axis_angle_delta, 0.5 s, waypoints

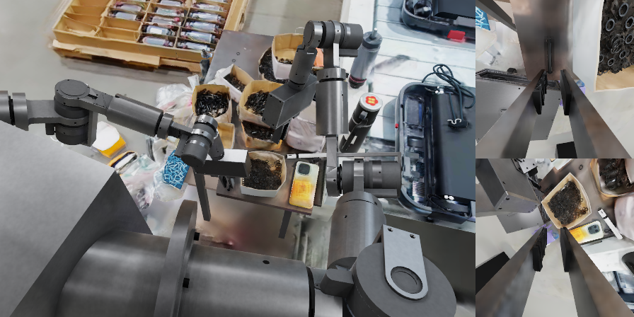R 472 -222 246, -29 6 -95, 91 -29 -30, 17. L 379 -107 45, 4 -16 -99, 24 -96 16, 16. Camera -103 -368 1079, 48 22 -85, 42 -91 -1

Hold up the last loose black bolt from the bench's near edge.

right gripper: 1.7
left position: -0.1 0.1 -3.0; rotation: 0.44 0.61 0.66 0.1; gripper: 1.6
